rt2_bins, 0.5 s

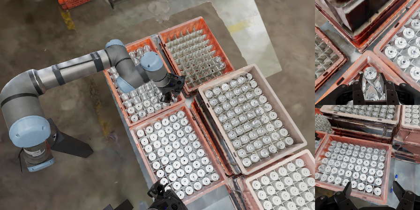R 375 -362 420, 52 2 -85, 0 -100 -2, 88. L 661 -34 243, 17 -30 -94, -86 -51 0, 38. Camera 370 -273 1265, 19 24 -95, 78 -63 0

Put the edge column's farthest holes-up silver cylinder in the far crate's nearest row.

0 128 128 128 128 128 128 0 130 125 120 128 128 128 145
